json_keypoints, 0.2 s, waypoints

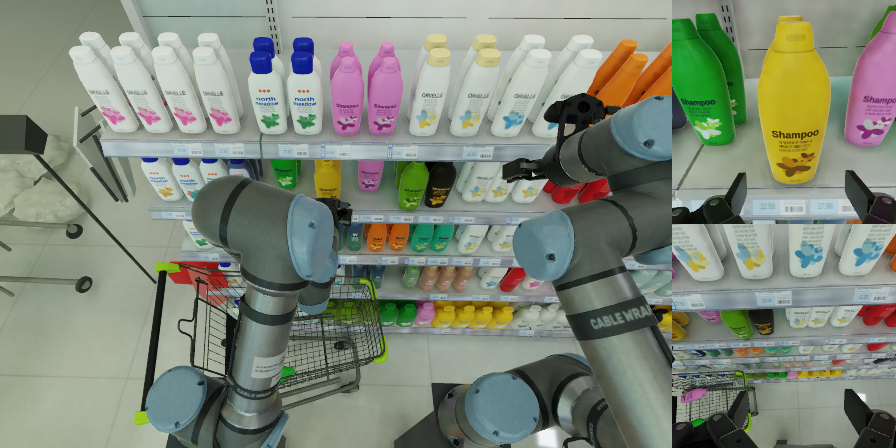R 376 -369 422, 49 -1 -87, -3 -100 0, 88. L 551 47 88, 89 1 -45, 1 -100 -1, 87. Camera -124 -7 1001, 55 2 -83, 3 -100 -1
{"right": {"points": [317.1, -367.7, 526.5, 377.4, -315.5, 422.0, 374.6, -423.0, 421.9]}, "left": {"points": [444.4, 46.2, 142.1, 551.7, -6.5, 87.7, 551.2, 100.6, 88.3]}}

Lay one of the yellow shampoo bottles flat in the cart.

{"left": {"points": [446.4, 45.6, 143.2, 553.9, -7.2, 89.0, 553.2, 100.4, 89.6]}}
